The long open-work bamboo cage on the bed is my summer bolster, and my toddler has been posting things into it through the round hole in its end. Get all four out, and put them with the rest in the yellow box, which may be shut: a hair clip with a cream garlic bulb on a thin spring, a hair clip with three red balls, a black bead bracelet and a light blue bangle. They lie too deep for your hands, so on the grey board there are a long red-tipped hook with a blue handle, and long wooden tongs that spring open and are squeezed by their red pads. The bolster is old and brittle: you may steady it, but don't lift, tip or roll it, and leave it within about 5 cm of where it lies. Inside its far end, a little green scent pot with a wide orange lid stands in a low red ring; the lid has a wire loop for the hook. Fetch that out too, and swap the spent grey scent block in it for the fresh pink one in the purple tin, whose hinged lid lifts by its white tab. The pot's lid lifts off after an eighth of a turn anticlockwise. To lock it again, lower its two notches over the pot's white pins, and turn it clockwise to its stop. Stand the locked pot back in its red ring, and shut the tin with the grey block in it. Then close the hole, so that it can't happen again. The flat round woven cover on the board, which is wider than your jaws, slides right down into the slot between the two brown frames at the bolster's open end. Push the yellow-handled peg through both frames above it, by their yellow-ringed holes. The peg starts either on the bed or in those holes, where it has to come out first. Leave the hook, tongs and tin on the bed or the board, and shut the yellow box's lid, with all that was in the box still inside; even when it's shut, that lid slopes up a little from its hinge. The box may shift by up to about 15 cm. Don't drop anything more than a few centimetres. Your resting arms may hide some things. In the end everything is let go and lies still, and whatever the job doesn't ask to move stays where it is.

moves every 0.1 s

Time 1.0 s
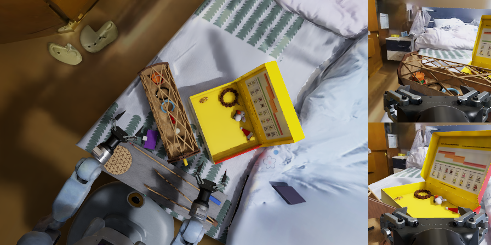C587 R534828225537527589592498462103e464821078 L445830274561529574577499437104e350822145

R499501495499497500500 L500501498500503501500
R498502490497494499500 L500502496500506501500
R497504478495488498494e539483464 L497504494500512502485e462489524
R494504472493484498494e549475455 L496506491499516503485e453484531
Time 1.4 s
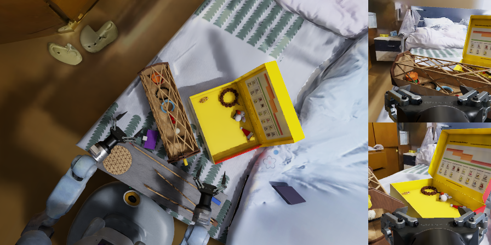C587 R532829220526531592597496474101e473817069 L445830272569530565569499427097e341819150

R496506467491482496490 L495508491500518505477
R493505468492482497493 L497507490500518504484
R496506467492482497491 L495507493500518504479
R495506467492482498494 L495506493500518504485
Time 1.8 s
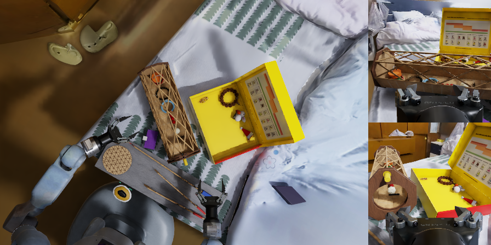C587 R528831207502541591600491502091e490805055 L444833267583535544546502411073e327812163

R497507467492482498492 L495506493500518504479
R496508467492482497494 L496506492499518504485
R497508467491482497492 L497506492499518504479
R496508466491482498494 L497506492500519504486
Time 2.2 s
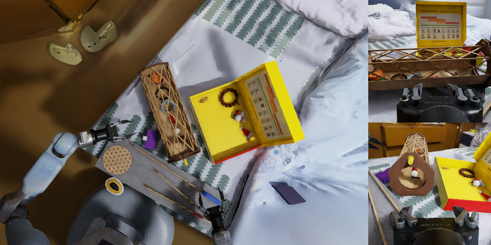C587 R525833196482550585596490526083e501793049 L443835263589539523524503403054e321806174

R497507467492483498492 L497507492500519504479
R496508467492483498494 L496507493499518504485
R496507467492482497491 L497506493499517503479
R497507467492482497494 L497506494500517503485
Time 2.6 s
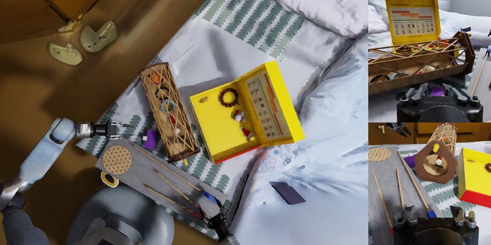C587 R522835182463559572585491552074e512782046 L441837259590543498497502400032e320801188

R496507467491482498492 L498508494500515503479
R496507467491482498494 L498508496500514503485
R496506468492482498491 L499509495499513503479
R496506469493482498494 L499509497500511503486
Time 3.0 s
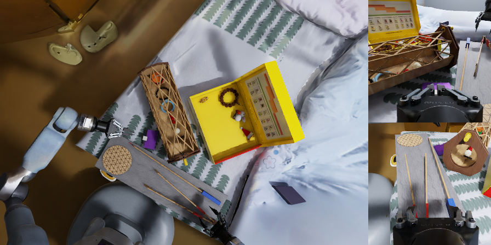C587 R519838167447568550566497575064e522770049 L440840255585547477474501404004e325799199

R498505477494487498494e522468507 L501517495500512502493
R499503485496492498500e519468505 L503524492499512502500e515494523
R499503491497496499500 L503519496499507502500e508491519
R499502495 L500516499500503502500
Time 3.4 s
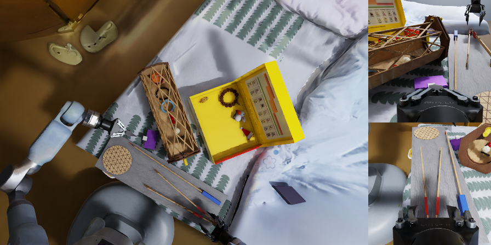C587 R518839161443572540557499582060e528761051 L441848253580549466461500408000e330797205

L501515500
Re506486502 L503516499
Re507484503 L503513500e500496505
R501501499 L502510501e498493506
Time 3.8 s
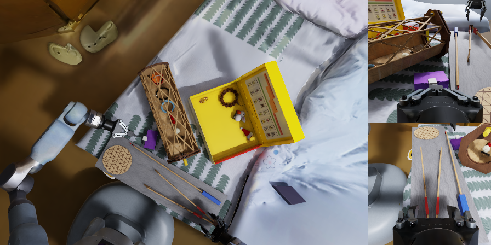C587 R518839161443572540557500582060e530758051 L442853252580549466461500408000e331797206

L500508501
L501506500
L502506500
Re504491502 L502508500
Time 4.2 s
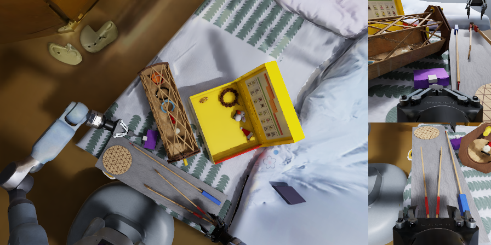C587 R518839161443572540557500582060e530757051 L442855252580549466461500408000e331797207

Re505489502 L501508500e499495505
L501504501e497494505
L499502501
hold
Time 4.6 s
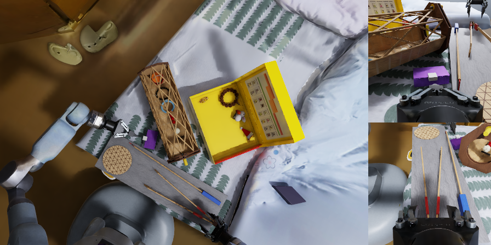C587 R518839161443572540557500582060e532754052 L443857252580549466461500408000e331796208

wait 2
R496509503
R492517506
R488525507
R487529509
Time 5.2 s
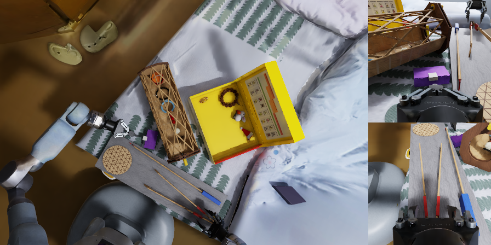C587 R516845164443572541558499582060e534752055 L443857252580549466461500408000e331795209

R489524506
R492518506
R496513506
R495511504
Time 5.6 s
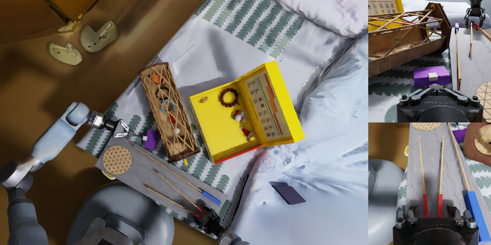C587 R512854166443572540557500582060e534760057 L443857252580549466461500408000e331795209

R497505502501500500460
R499501500500500500460
R500500500500500500460
R499500500500500500468
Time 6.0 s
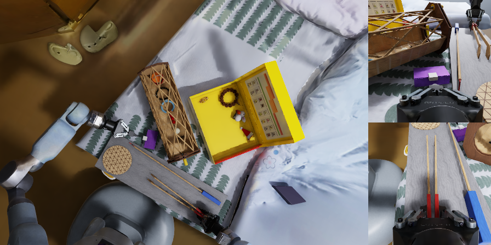C587 R512855166443572541558499582019e533761057 L443857252580549466461500408000e331795209

R499500500500499500478
R499500500500499500485
R500500500500500500485
R499500500500500500485
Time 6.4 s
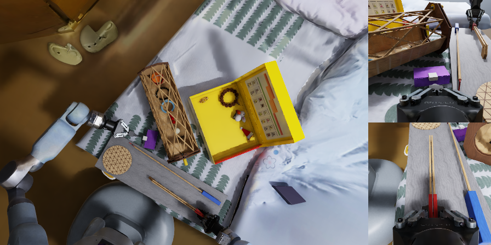C587 R512855166443572540557499582016e533761057 L443857252580549466461500408000e331795209

R499495500
R499489500
R500482501
R499478500
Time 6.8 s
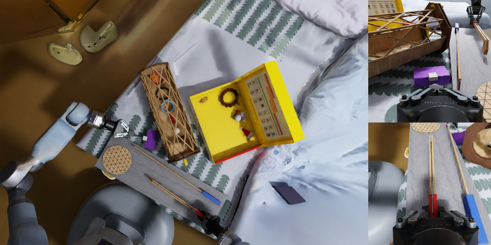C587 R512850166443572541558499582016e534757057 L443857252580549466461500408000e331795209

R499480500
R498485499
R497493499e500496499
R498498500e499503499
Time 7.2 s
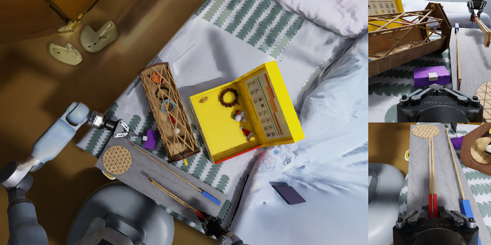C587 R512845166444572541558499582016e536750057 L443857252580549466461500408000e331795209

R497500499
hold
hold
hold
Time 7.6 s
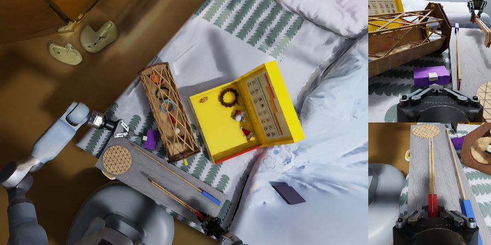C587 R512845166443572540557499582016e535751055 L443857252580549466461500408000e331796209

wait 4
R502497496500503500490 L504502499
R505494493499506499490 L508505498
R507489486498512497490 L515508495500500502500
R507483482498517496490 L518510494500499503500
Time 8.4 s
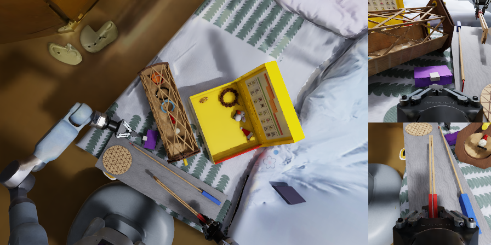C587 R515842162451575545567499574016e527755047 L446859252579551467462499408000e333796209

R505480483499519496490 L514498495
R505480487499517495490 L508487496
R505486490499517496490 L507481498502499502500e491490504
R507490494499518497490 L509479499502497503500e489489503
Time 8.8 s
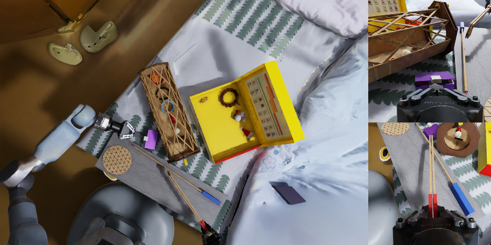C587 R518836157469578554584496554016e508763034 L450855251579554469464499407000e332795210

R510497499499518498490 L511481495504497507500
R512501503499517498490 L513483494505496511500
R510503504499513499490 L516483493506495513500
R506502505500508499490 L518484492506495513500
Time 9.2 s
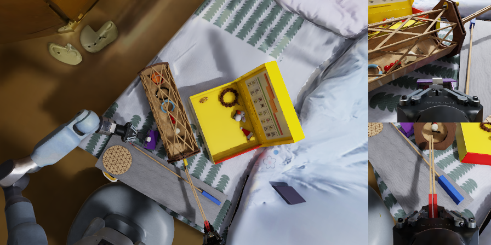C587 R523837157483580557594495535016e501766031 L453850251570568479473499404000e330791212

R503500504501504500490 L519487491506496513500
R500500502e504492499 L521488492506497513500
Re506488499 L522490492505498513500
L523492493504500513500
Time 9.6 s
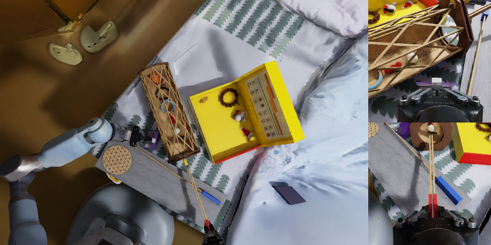C587 R523837158484580558594495532016e501764031 L459847249558581488478501402000e336791217

L509482496502501507500
L486477507503499507500e489421537
Re505491500 L475480514503494504514e480443514
Re506489500 L478486507501491501508
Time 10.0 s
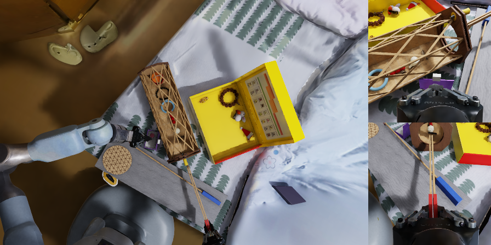C587 R523837158484579559595495532016e502763031 L458838250554584492484501401004e332763230

L473495508501486500513
L473498508501484500508
L471501506500483500515
Re505491500 L475500506500485500511
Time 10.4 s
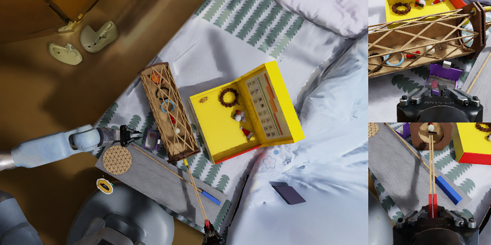C587 R523837158484580558594495532016e503761030 L448837254555584504505501400015e323755227

Re506489500 L483500502500491500508
L487501500499492500511
L487500502499491500510e491489495
L487500503500492500508e492487496
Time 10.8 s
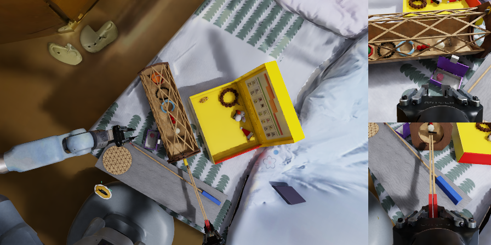C587 R523837158484580558594495532016e504758030 L441837256553584513522501402028e317752223

L490499502501495500500
Re506490500 L493499501500496500500
Re507488501 L496500499
L496500499500497500505
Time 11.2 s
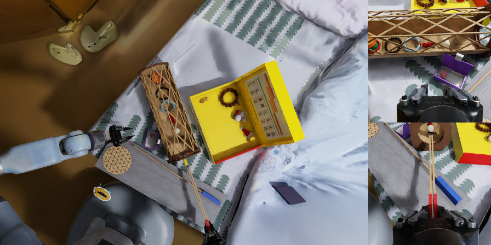C587 R523837158484579559595495532016e506756031 L438837257553584516527501404029e315750222

L495500501500496499505e497491499
L494499501500496499505e497489499
L493500501500497500500
Re504493501 L498499499
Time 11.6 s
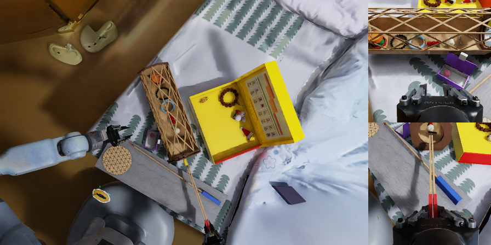C587 R523837158484579559595495532016e506755031 L436837257552583519532501405033e314747221

Re504493501
hold
hold
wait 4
R498501509
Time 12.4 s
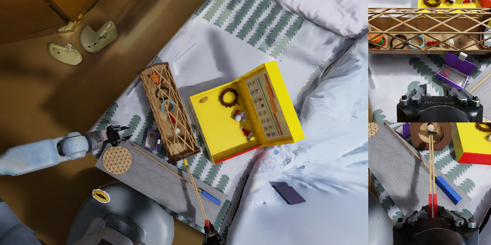C587 R523837159484580558595495532016e508754031 L436837257552583519532501405033e314747221

R495501517
R491502527501499500514
R488502533
R487503536e540489529
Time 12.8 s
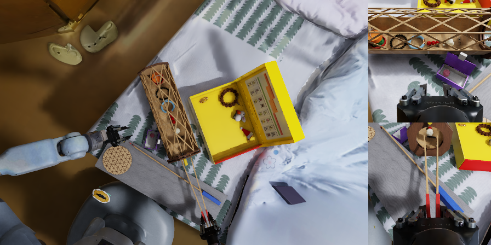C587 R521838170484579559595495532028e518753039 L436837257552583519532501405033e314747221

R487503536501499500493e543482534
R487505533500499500490
R488506533500500500491
R493504522501499500495
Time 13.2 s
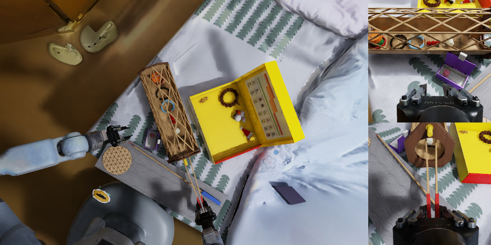C587 R516839184484578560595495532023e535744055 L436837257552583519532501405033e314747221

R494505518
R494506521
R494505521
R495506515499500499509
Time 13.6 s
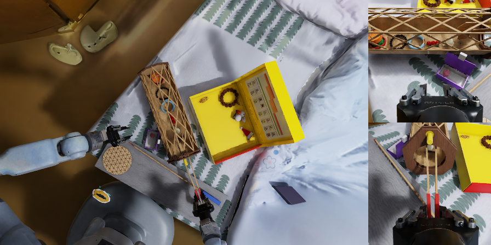C587 R513841192484578561595495532023e544731071 L436837257552583519532501405033e314747221

R495506511
R496503509
R497503507500499500514
R498502506
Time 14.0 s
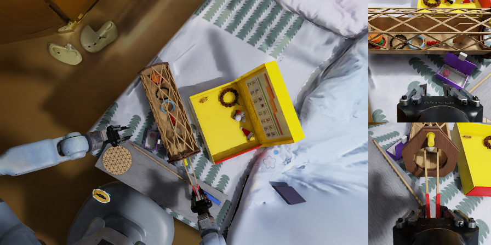C587 R512842195483578560594495532027e547727080 L436837257552583519532501405033e314747221

R499502506499500500496
R498502507499500500490
R498502507500500499490
R498502506
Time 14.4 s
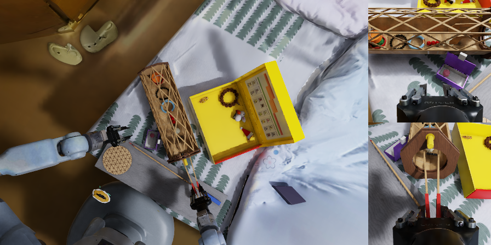C587 R511843198484578560595495532029e549726086 L436837257552583519532501405033e314747221

R498501503
hold
R500500500500500500507
hold
R501505499
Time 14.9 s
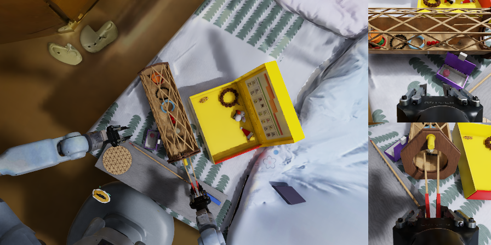C587 R511843199484578560594495532029e549725088 L436837257552583519532501405033e314747221

R501511499
R501513499498500499500
R501512500
R501508501499499500490
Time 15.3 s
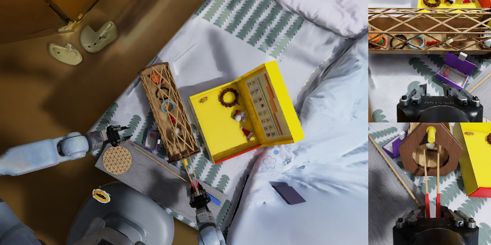C587 R511847199484579559594495533028e550726091 L436837257552583519532501405033e314747221

R501506499
R500503499500500500490
R499503500500500500493
R500502500500500500477
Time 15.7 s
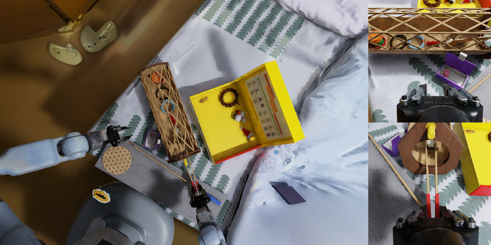C587 R511849199484579559594495533023e550726092 L436837257552583519532501405033e314747221

R500501500500500500477
R500500499500500500477
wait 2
R500496499
R500493499
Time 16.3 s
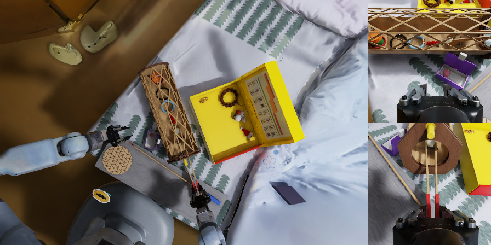C587 R511849199484579559594495532023e550726092 L436837257552583519532501405033e314747221

R499487500501500500490
R498484500
R497485500502499501490
R497488501
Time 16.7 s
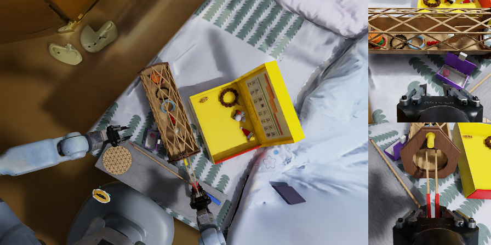C587 R511843199484578560594495533023e549726087 L436837257552583519532501405033e314747221

R499494500
R499497500
hold
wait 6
R501498493
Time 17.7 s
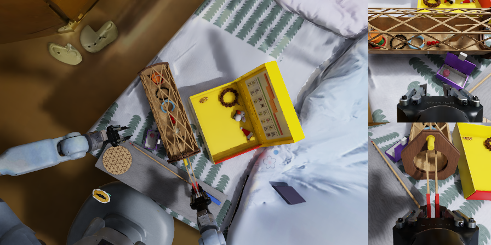C587 R511842198483578560594495533023e548727083 L436837257552583519532501405033e314747221

R503497486
R506495476
R508493470
R507493474501502501490
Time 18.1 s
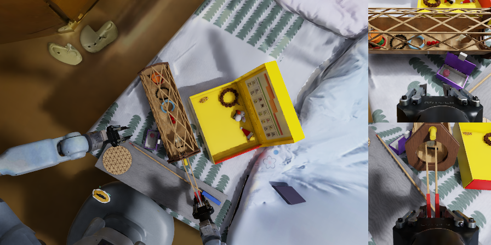C587 R514841187483579559594495533023e540737064 L436837257552583519532501405033e314747221

R508493475
R511493472
R512494473500502500490
R512496470e469506470
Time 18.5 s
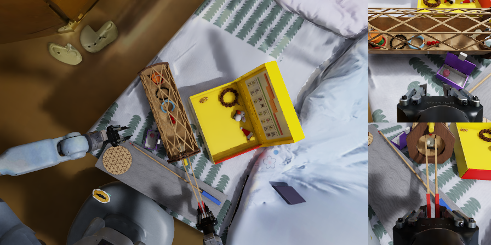C587 R518838176484578560594495532023e524752044 L436837257552583519532501405033e314747221

R511496467e469499472
R512498467499500500490
R512497468498501500490
R514497467
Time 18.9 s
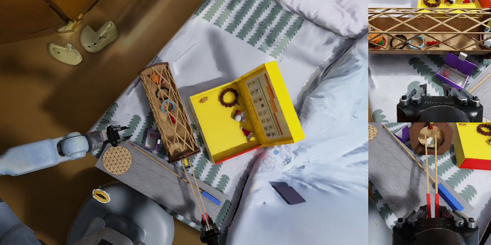C587 R521837165484579559594495533023e514752035 L436837257552583519532501405033e314747221

R513497469
R520491479499503499490
R526485488499504499490
R531479503500506499490e506494502
